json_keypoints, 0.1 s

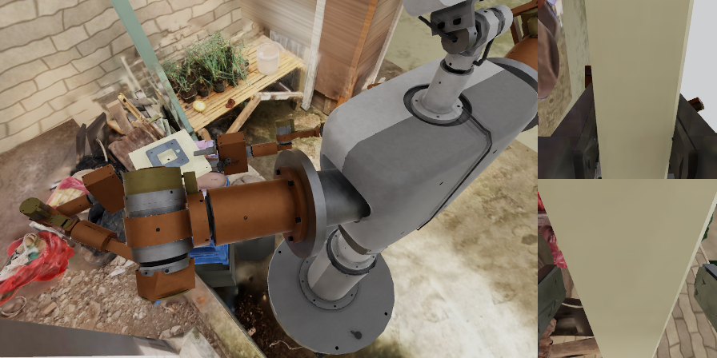R 475 289 504, 31 95 1, 8 -3 100, 56. L 509 458 505, 6 -100 -3, 9 -3 100, 20. Base. Camera -99 361 1300, 44 -25 -86, -49 -87 0
{"right": {"points": [437.4, 175.5, 503.2, 472.1, 290.7, 466.2, 478.1, 288.1, 542.1]}, "left": {"points": [501.8, 577.8, 509.3, 510.4, 457.5, 525.0, 506.9, 458.6, 485.5]}, "base": [0.0, 0.0, 0.000]}

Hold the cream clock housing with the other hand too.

{"right": {"points": [437.8, 175.4, 503.4, 472.9, 290.4, 470.7, 478.3, 288.2, 537.6]}, "left": {"points": [501.7, 577.9, 509.3, 509.5, 457.9, 515.3, 507.7, 458.4, 495.4]}, "base": [0.0, 0.0, 0.001]}
